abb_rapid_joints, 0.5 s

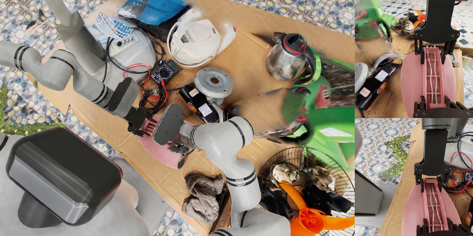R joints 44 97 -100 -106 -109 -105 141, 257 -76 226, -6 36 -93, 99 16 0, 42. L joints -35 -80 134 117 113 51 -168, 244 16 194, 10 -61 -79, -99 -16 0, 42. Camera 158 -155 960, 20 14 -97, 57 -83 0
T_ROB_R: MoveAbsJ [43.8,97.2,-99.9,-106.0,-108.5,-105.5,141.0], vmax, fine, tool0;
T_ROB_R: g_MoveTo 42.2;
T_ROB_L: MoveAbsJ [-34.7,-79.6,134.0,117.2,112.9,50.7,-167.6], vmax, fine, tool0;
T_ROB_L: g_MoveTo 42.0;

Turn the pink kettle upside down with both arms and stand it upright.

T_ROB_R: MoveAbsJ [52.8,100.1,-102.7,-102.9,-110.2,-107.6,146.9], vmax, fine, tool0;
T_ROB_R: g_MoveTo 0.0;
T_ROB_L: MoveAbsJ [-27.4,-78.3,135.3,114.7,110.1,43.1,-157.5], vmax, fine, tool0;
T_ROB_L: g_MoveTo 0.0;
